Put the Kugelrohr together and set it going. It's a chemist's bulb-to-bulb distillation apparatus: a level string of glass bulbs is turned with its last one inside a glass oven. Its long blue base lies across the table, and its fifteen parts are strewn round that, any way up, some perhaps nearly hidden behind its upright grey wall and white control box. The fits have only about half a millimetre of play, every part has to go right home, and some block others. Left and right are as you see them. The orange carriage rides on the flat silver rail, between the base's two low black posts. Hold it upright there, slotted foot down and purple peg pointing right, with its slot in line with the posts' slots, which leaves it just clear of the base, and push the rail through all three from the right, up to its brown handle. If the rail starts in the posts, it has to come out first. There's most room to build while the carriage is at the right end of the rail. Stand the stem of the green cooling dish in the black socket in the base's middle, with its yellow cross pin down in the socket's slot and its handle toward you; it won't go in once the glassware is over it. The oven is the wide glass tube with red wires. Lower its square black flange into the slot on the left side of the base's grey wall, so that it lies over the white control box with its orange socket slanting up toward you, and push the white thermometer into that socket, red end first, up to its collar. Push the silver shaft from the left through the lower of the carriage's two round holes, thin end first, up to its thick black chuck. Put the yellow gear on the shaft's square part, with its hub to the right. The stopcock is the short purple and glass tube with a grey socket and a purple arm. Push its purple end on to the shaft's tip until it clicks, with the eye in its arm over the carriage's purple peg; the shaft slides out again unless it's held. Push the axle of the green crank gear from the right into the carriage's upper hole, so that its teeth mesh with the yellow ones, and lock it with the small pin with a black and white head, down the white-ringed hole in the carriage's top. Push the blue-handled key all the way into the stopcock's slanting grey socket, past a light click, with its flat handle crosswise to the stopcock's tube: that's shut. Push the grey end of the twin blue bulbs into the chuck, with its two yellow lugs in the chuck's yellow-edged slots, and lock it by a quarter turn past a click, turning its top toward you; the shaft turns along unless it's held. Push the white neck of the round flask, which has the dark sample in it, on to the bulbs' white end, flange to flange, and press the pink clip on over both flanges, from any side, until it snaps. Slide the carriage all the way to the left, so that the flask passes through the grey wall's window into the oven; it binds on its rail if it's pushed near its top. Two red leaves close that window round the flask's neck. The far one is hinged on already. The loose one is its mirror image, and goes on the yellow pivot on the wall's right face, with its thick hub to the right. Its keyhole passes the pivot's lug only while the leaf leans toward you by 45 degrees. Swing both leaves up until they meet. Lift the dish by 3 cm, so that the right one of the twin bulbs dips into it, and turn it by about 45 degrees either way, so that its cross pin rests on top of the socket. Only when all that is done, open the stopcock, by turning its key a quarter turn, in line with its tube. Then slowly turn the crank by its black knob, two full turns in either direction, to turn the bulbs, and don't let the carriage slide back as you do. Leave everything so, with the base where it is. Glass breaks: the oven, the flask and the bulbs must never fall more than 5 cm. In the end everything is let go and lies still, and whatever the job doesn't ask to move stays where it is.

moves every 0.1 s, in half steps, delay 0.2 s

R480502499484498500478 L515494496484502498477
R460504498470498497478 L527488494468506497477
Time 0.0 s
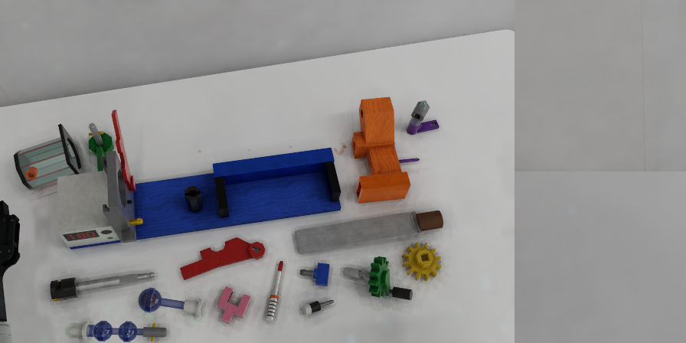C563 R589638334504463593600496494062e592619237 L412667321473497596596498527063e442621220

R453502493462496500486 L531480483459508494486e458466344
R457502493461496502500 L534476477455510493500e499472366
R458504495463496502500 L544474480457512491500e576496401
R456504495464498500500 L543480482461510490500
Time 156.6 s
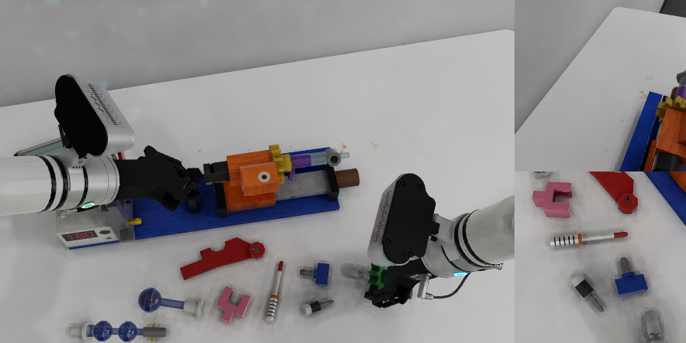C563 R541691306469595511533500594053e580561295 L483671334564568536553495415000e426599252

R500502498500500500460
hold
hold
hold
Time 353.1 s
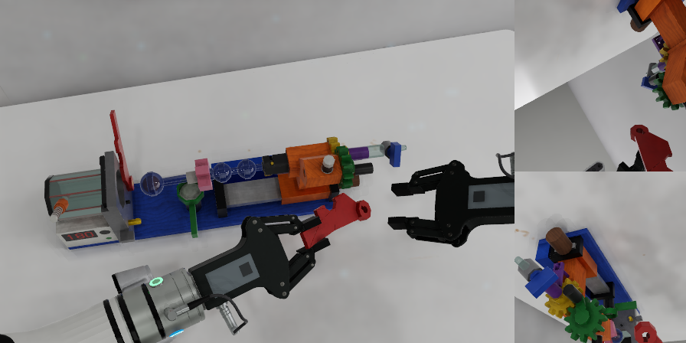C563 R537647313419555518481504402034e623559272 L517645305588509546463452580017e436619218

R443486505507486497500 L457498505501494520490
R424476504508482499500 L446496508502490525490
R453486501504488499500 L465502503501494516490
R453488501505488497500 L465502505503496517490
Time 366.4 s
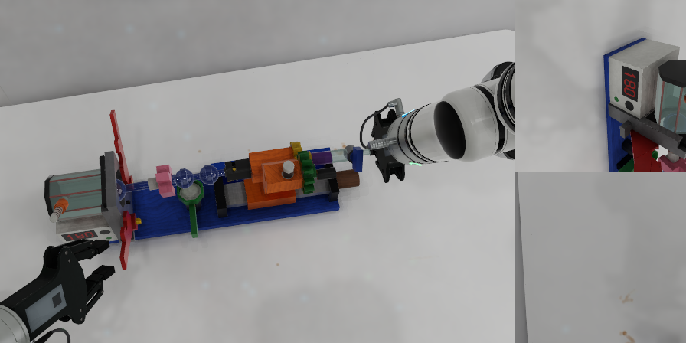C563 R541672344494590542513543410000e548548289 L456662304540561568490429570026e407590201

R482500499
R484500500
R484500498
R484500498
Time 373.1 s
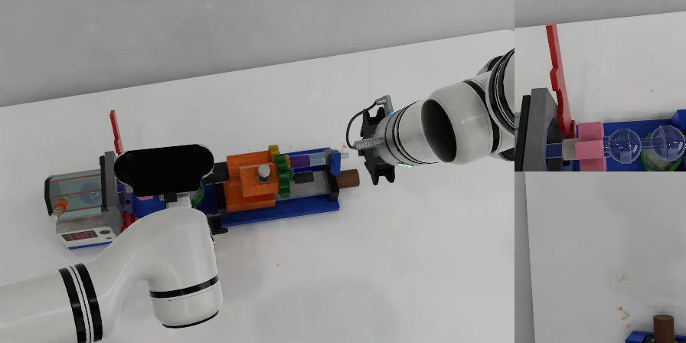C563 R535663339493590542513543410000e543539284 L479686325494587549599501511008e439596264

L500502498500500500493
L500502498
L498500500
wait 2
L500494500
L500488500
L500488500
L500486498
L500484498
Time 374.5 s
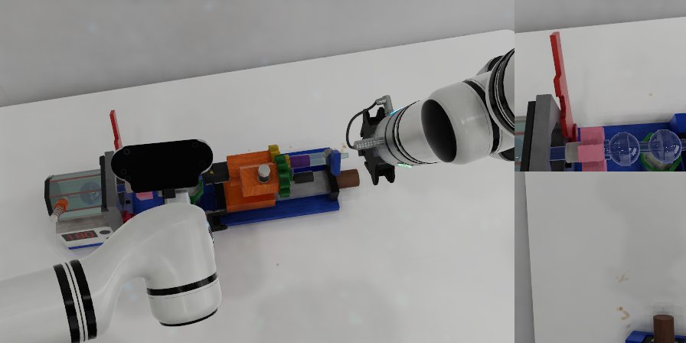C563 R535663339493590542513543410000e543539284 L479683325494587549599501511008e439595264

L500492500
L500486500
L500488500
L500488498
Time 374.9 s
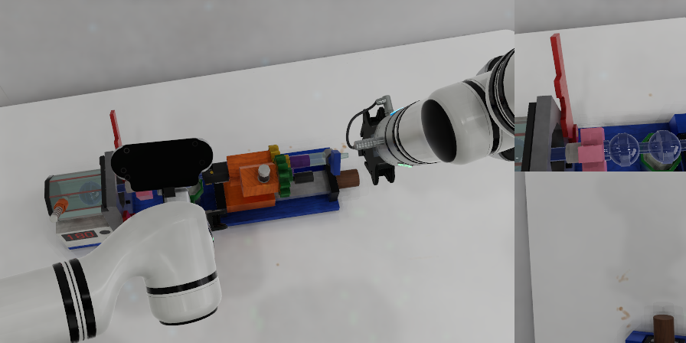C563 R535663339493590542513543410000e543539284 L479682325494587549599501511008e439595264

L500486498
L500488500
L500488498
L500486498
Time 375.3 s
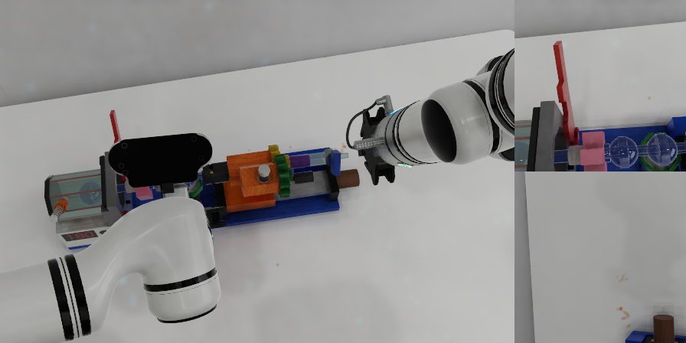C563 R535663339493590542513543410000e543539284 L479680325494587549599501511008e438594265

L500490500
L500496500
hold
hold
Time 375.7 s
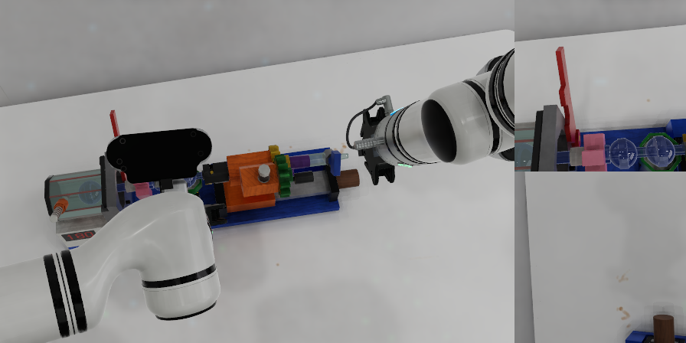C563 R535663339493590542513543410000e543539284 L479678325494587549599501511008e437593265

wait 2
L496500499500512500493
L492500499500522500493
L490502498500524498493
L490502500500526498493
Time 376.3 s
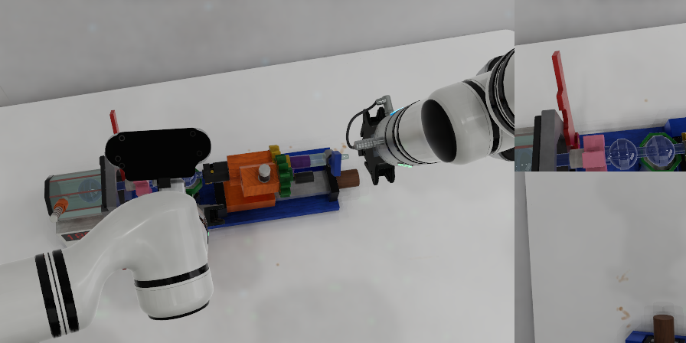C563 R535663339493590542513543410000e543539284 L479678325496587549600501505008e435591265

L490502500500526500493
L490502500500524500493
L490502500500524498493
L490502502500526498493
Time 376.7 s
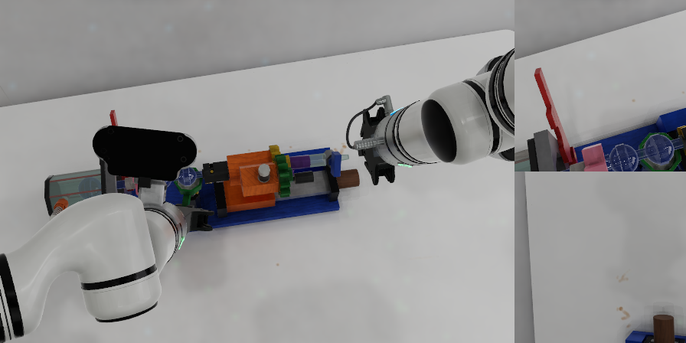C563 R535663339493590542513543410000e543539284 L477678325506587549599502486008e428588262

L491502503500522498493
L491504503498516498493
L496504501498508500493
hold
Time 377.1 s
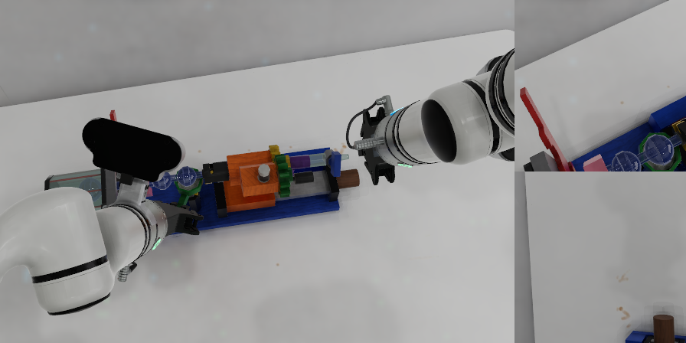C563 R535663339493590542513543410000e543539284 L475678325515587547595501469008e423583261

hold
hold
L498502500502500500514
L498502500500500500509
L499484492500500500506
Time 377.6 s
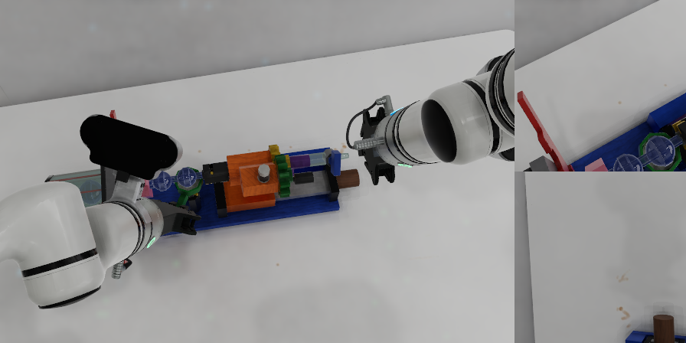C563 R535663339493590542513543410000e543539284 L475678325516587547594501467008e422582261

L502462486
L524468488
L540484492
L540492492
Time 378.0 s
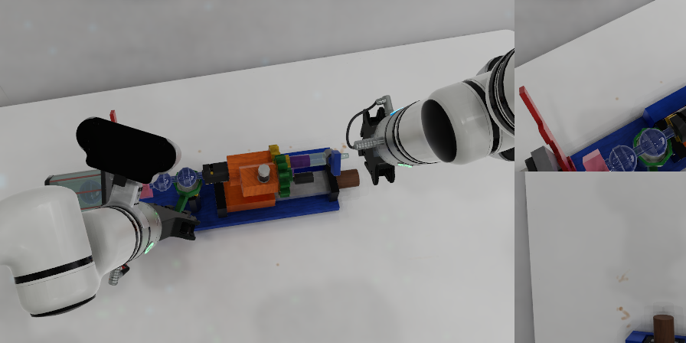C563 R535663339493590542513543410000e543539284 L475675323515587546594501467016e421581261

L519510497
L500524502
L498522498
L494510497
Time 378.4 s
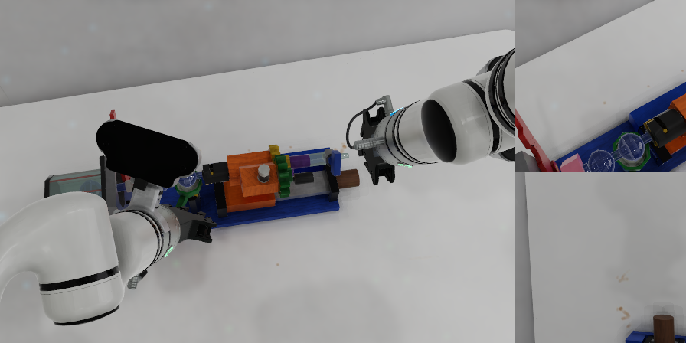C563 R535663339493590542513543410000e543539284 L480675322515587547594501467016e423582262

L488504496
L488502498
L488500500
L490500500
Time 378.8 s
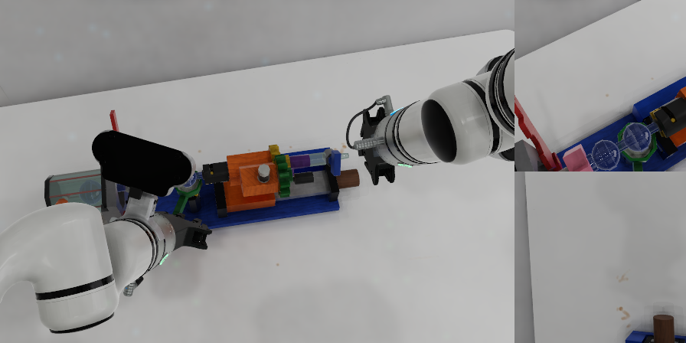C563 R535663339493590542513543410000e543539284 L478678321515587546594501467016e422584260

L488502500
L489500504
L487498508
L489498506
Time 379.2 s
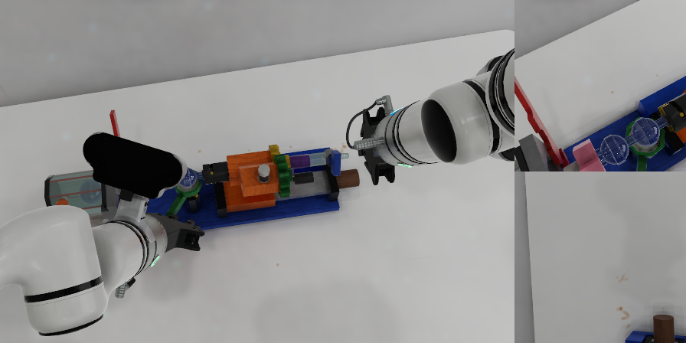C563 R535663339493590542513543410000e543539284 L476678321516587546594501467016e421583259

L495500503
hold
hold
hold
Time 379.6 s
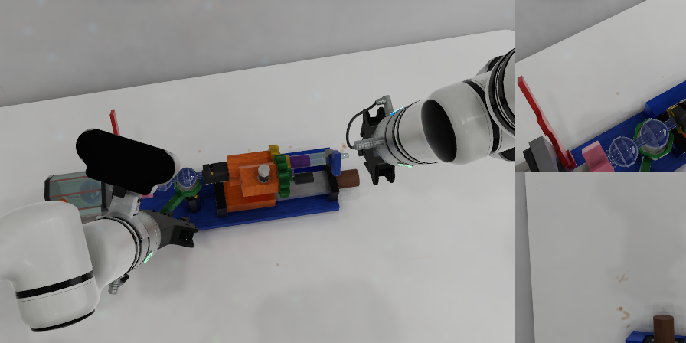C563 R535663339493590542513543410000e543539284 L475678321515587547594501467016e420582259

hold
L500478486
L501456470
L487428494501492494484
L473414520502486488484
L460406546502480486493
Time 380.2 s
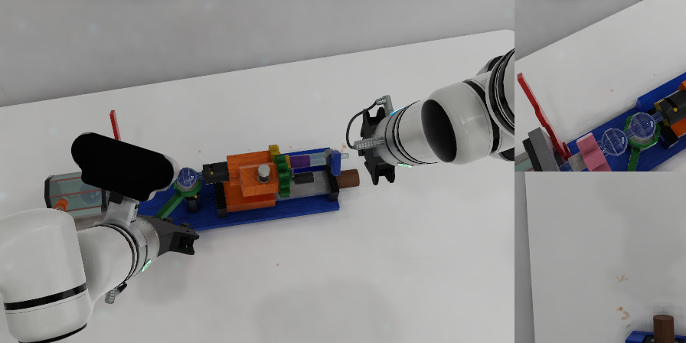C563 R535663339493590542513543410000e543539284 L475673318517587546595499467012e418579258

L461410555500476484500
L463408565503476482500
L464408563503476482500
L462432563501474480500
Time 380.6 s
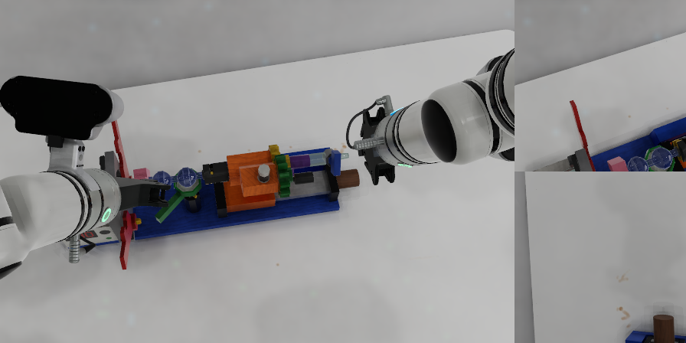C563 R535663339493590542513543410000e543539284 L470657324519586548597490479000e413568256

L464456563501474480500
L473480540500482486500
L480506539502484486500
L474530549500478484500
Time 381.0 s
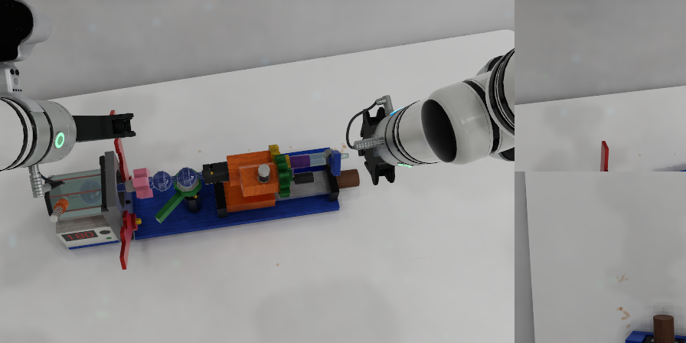C563 R535663339493590542513543410000e543539284 L462644337522583552597476497000e411561255

L477534541498482486500
L486534540499484484500
L483540546501480482500
L479544541500480484500
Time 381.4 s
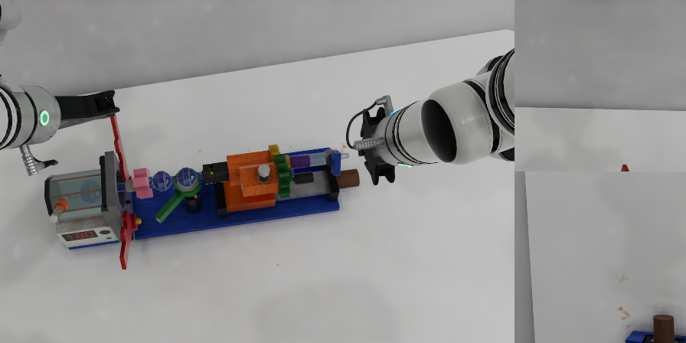C563 R535663339493590542513543410000e543539284 L456648347523580556594466510000e412567256

L490542537498486488500
L499536534500490490500
L506530529500492490500
L505522523499494492500
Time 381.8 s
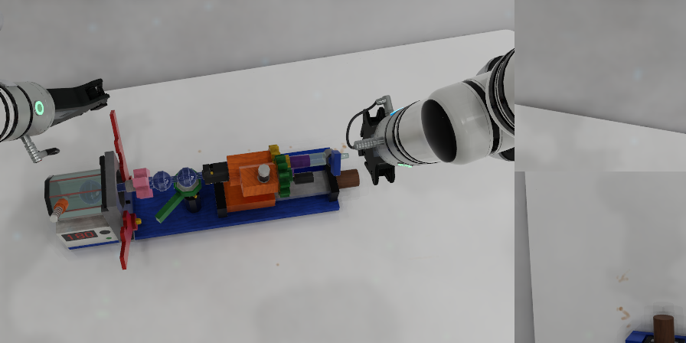C563 R535663339493590542513543410000e543539284 L451656355523578558588458521000e416575258

L507518519501496496500
L512514516
L512512512
L510510512
